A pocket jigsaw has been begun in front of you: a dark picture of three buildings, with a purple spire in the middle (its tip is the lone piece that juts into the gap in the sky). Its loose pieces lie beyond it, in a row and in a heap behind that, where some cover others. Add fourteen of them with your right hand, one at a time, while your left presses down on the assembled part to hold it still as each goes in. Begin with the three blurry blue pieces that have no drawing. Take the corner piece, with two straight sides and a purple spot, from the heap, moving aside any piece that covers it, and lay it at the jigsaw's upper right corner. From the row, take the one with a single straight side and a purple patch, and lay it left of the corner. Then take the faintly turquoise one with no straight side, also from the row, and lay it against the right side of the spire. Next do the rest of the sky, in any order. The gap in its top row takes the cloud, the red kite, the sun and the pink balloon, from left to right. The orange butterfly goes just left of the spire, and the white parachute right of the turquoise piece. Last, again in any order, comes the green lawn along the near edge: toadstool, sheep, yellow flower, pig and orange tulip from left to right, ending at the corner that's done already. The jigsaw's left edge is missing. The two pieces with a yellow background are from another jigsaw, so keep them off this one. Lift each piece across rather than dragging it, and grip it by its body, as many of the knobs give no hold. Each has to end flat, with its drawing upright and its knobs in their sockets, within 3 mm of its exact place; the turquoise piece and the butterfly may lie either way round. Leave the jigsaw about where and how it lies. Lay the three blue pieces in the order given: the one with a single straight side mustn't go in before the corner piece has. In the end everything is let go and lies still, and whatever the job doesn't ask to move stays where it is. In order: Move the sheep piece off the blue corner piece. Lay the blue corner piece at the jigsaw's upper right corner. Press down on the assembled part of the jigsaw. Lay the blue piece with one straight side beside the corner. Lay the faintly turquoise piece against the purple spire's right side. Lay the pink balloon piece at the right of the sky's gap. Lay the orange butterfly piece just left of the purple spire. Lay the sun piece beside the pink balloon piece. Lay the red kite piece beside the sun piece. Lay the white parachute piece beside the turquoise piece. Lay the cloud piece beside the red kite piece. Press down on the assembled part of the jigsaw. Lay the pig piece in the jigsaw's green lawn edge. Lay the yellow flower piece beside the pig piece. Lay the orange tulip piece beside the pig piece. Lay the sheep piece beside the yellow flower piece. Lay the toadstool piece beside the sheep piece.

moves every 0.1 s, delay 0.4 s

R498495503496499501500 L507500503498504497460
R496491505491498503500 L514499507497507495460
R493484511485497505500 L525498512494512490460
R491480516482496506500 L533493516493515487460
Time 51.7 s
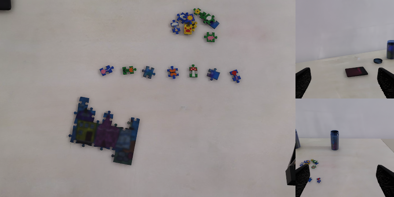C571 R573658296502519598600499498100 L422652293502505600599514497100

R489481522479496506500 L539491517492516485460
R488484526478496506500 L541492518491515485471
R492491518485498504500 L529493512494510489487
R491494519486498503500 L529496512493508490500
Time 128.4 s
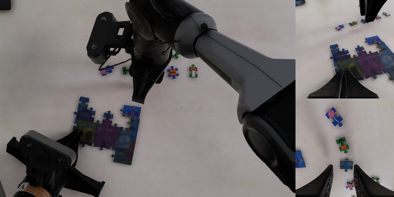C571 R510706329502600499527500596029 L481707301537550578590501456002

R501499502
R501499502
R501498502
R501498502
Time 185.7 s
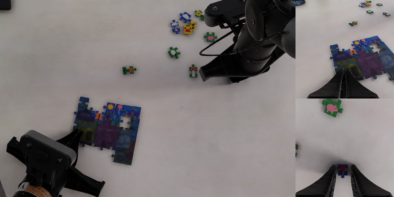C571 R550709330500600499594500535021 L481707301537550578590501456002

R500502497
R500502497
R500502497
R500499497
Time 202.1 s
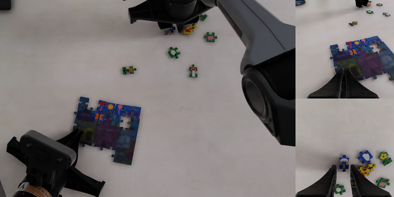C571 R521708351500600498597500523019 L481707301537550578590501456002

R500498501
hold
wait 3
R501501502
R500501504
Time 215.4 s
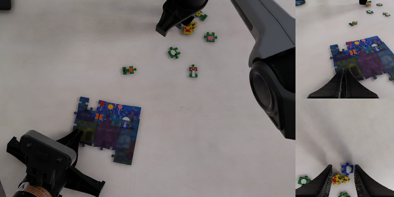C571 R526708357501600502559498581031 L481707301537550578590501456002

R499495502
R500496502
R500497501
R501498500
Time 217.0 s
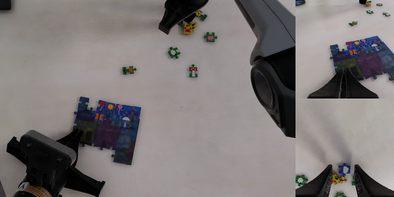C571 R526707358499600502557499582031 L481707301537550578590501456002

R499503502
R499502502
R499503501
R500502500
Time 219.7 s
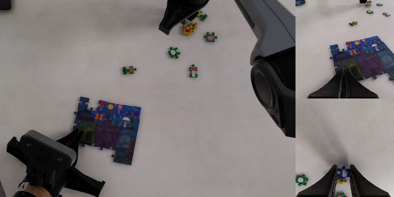C571 R526707358499600502557499582017 L481707301537550578590501456002

R495494494501497500500
R490488489501494500500
R479487481501492500500
R470489475500491500500
R468493473499492499500
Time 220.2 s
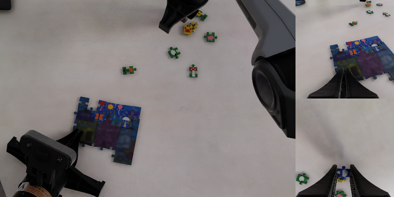C571 R526706358499600502557499582017 L481707301537550578590501456002

R468497472500493499500
R468500471500494499500
R471501473501494500500
R469501475501494500500
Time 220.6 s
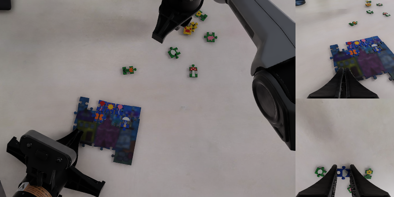C571 R521702351499600501551499586017 L481707301537550578590501456002

R468500475501494500500
R469500476501494500500
R469500475502494500500
R468501474502494500500
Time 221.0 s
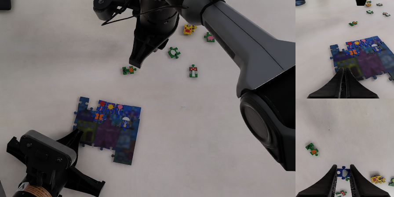C571 R511701340500600499544500590017 L481707301537550578590501456002

R469501475502494500500
R470501476502494500500
R473501478502494500500
R476500481502495500500
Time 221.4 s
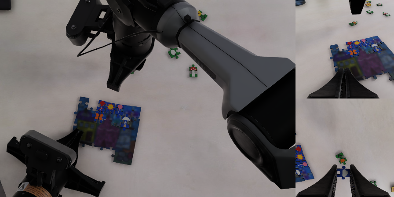C571 R501701330501600499537501593017 L481707301537550578590501456002

R480500485502496500500
R487500492502497500500
R490502495502496500500
R491505497502496500500
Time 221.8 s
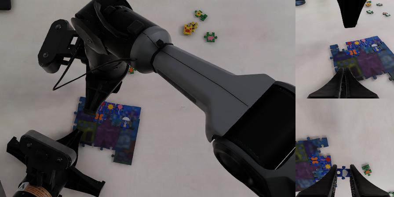C571 R492702321501600499531501595017 L481707301537550578590501456002

R490506497502495500500
R491507497502495499500
R493507499501496499500
R496509501501495499500
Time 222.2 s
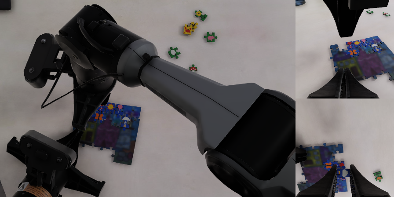C571 R488702316501600499528501596017 L481707301537550578590501456002

R497510503501495499500
R497512504501494500500
R497513504501494500500
R497510504501495500500
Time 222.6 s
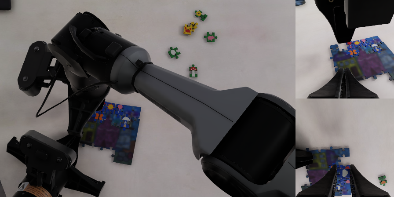C571 R486703314501600499525501597017 L481707301537550578590501456002

R498508503501497500500
R499506502
R499506502
R499506502
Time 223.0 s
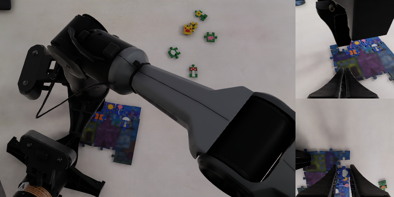C571 R486704314501600499520501598017 L481707301537550578590501456002

R499505502
R499504502
R500503501
hold
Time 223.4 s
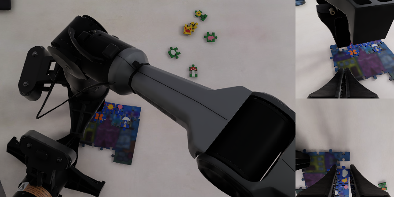C571 R486705315501600499519501598017 L481707301537550578590501456002

hold
hold
hold
hold
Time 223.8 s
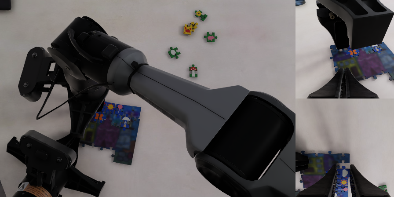C571 R485706315501600499519501598017 L481707301537550578590501456002

R499501499
R499502499
R499504499500499500500
R499504499
R500504499500498500500
R500504498
R500503498
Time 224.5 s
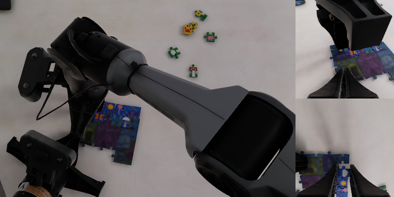C571 R485707315501600500518500598017 L481707301537550578590501456002

R499503499
R499502499
hold
hold
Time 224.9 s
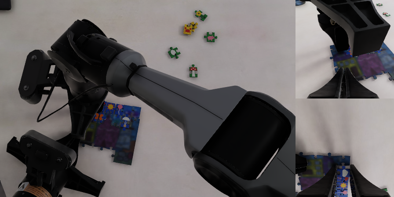C571 R485708315501600500517500599017 L481707301537550578590501456002

hold
hold
hold
hold
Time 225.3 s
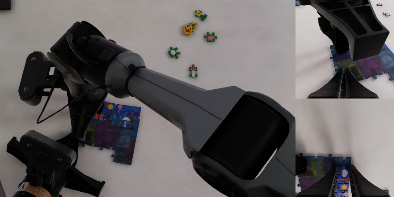C571 R485708314501600500516500599017 L481707301537550578590501456002

hold
hold
hold
R500500500500500500514
R500500500500500500506
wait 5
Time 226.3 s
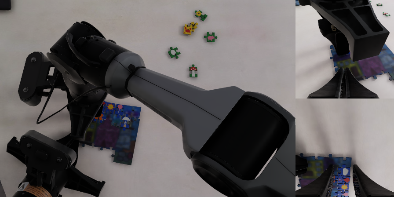C571 R485708314501600500516500599025 L481707301537550578590501456002

R500498500 L499501500
R500495500 L500501501
R500489500 L500493501
R500484500 L501485500
R505478504501499500500 L501480500
R511474508 L500476501
R523477515501498501500 L501476505503503499500
R533482521 L501479507503507499500
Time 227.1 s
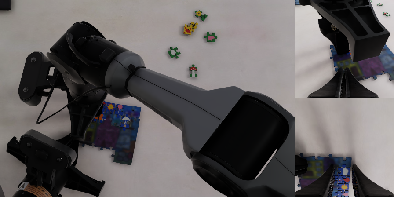C571 R485708314501600500516500599024 L481707301537552577590501457002

R535488520500498500500 L501482507503508499500
R536493520499499500510 L502483507502512499500
R536495520499498500510 L503483508501515500500
R533496518500499500505 L504483508502515499500
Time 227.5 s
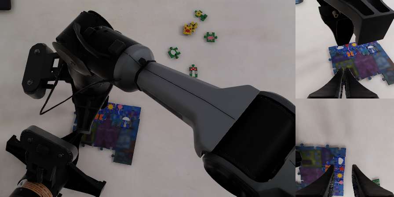C571 R488703317500600501514499599024 L481704300538555574589500455002

R533496519500499501500 L505484507502517499500
R534496520501499501500 L505484507502518499500
R531496519 L505485507502517499500
R532496520501499502500 L507485507503517498500
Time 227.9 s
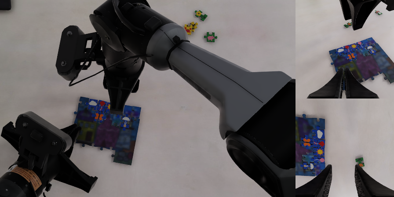C571 R501702324502600499512500599033 L480702302545559567583499445002

R534496521501498502500 L509484509503517496500
R531496519 L510483509503516495500
R532496519500499502495 L510483509504517495500
R533497520500499502495 L510483509504518495500
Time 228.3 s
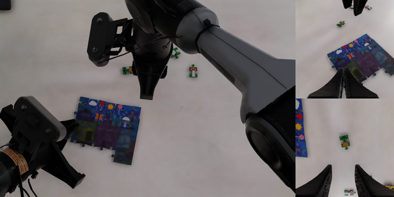C571 R511702330503600499511501599033 L480701303554563555572499430002

R530497519 L510484508504516494500
R531498520500499501500 L509486507503517493500
R530498520 L509488506503517493500
R529499519 L510487505503516492500
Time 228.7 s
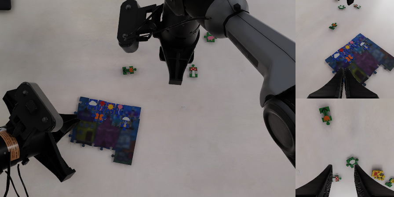C571 R522702337502600499508501600030 L480701305563564544558498419002

R519499513500499501500 L511486502503512492500
R515502509 L511487503502514491500
R513505507 L511488505502517490500
R510504507499499501500 L511487504502515490500
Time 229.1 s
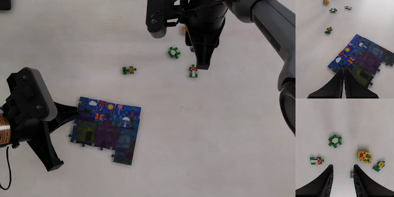C571 R532703344501600500507500600029 L480700308570563533543499410002

R506506505 L511487502502516489500
R502507504 L510488502501516489500
R500508503501499502500 L510488501501516489500
R500505502 L509489501501517488500
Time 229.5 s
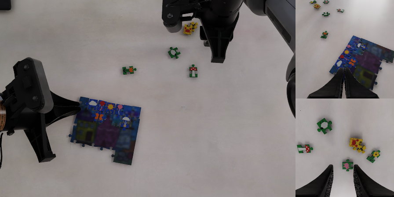C571 R538704347502600499505501600029 L480700310576561523530499405002

R500503501 L509490501500518487500
L509489500500517488500
L508489499500515489500
L507490498499514489500
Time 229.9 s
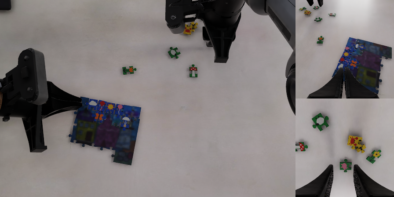C571 R539707348502600499503501600029 L481701312582557511514499401002

L507489497499510491500
L506488496499506492500
L506486495499503493500
L507486495499502493500
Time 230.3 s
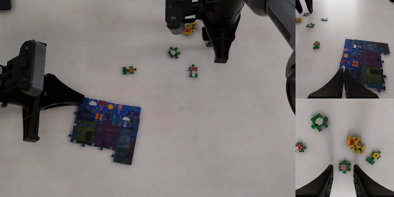C571 R539707348501600500502500600029 L482702314586551498498499400002

L507486496499502493500
L506486496499502493500
L505488497499502495500
L504492499500501497500
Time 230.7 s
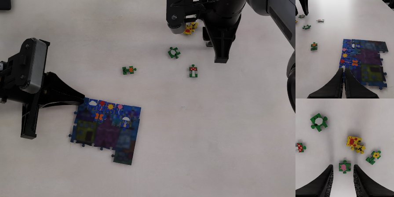C571 R539707348500600500503500600029 L482703314587549493493499400002

L502495500
L501497500
L501498501
L500498501
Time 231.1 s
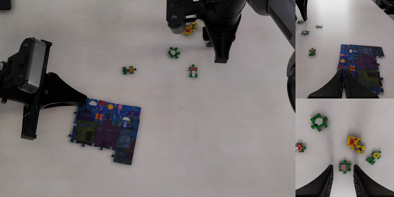C571 R539707348500600500503500600029 L483700313589545491491498400002

hold
hold
hold
hold
hold
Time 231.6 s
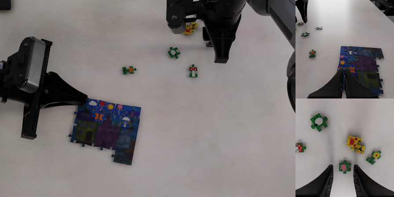C571 R539707348500600499503500600029 L483700313589545491491498400002

R501501501 L499506501
R503503502 L498512503
R502506502 L497516503
R502508503 L497518503
R500506503 L498513502
R500504502 L499508501
R499502502 L499508500
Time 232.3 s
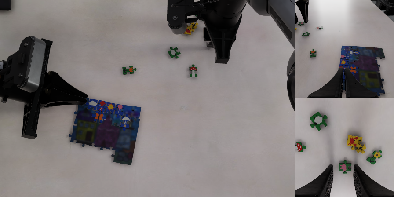C571 R539708348500600499503501600029 L483701314589545491491498400002

R499502502 L499510500
R499502502 L499510500
R499502502 L499508500
R499502502 L499507500
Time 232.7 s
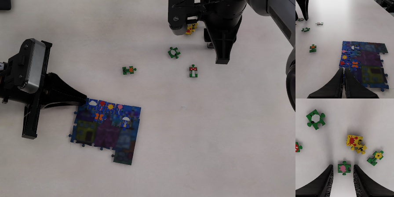C571 R540709348500600499503501600029 L483704314589544491491498400002

R500502501 L499506500
L499507500
L499508500
R500502500499501500484 L499506500
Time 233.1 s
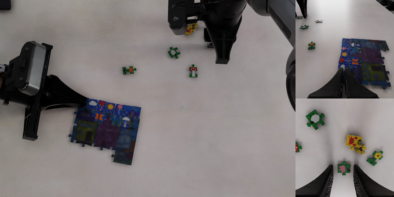C571 R540709348500600499503501600029 L483706314589544491491498400002

R500502499499501500484 L499505500
R500502498499501500493 L499504500
R500501498 L499504500
R500501498 L499504500
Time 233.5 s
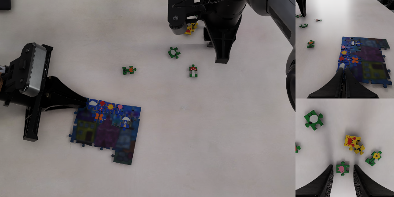C571 R540709349500600500503500600025 L483707314589544491491498400002

R500501497 L498504500
R500499498499500500506 L499504500
R500496498 L499503500
R500490498 L499503500
R500485498 L499503500
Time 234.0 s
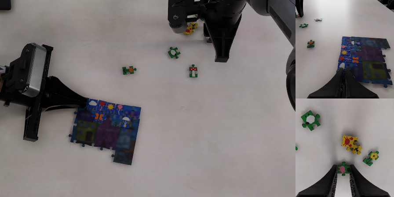C571 R539709349500600501504499600017 L483707314589544491491498400002

R494479493499501500500 L499503500
R488474491 L499503500
R478473484503502500500 L499503500
R471476477503502500500 L499503500
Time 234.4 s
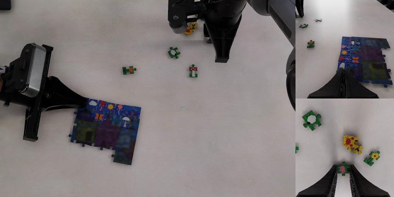C571 R540709349500600500504500600017 L483707314590544491491499400002

R468481472 L499502500
R468485472503501500500 L499502500
R468487473504501501500 L499502500
R469488475505502501500 L499502500
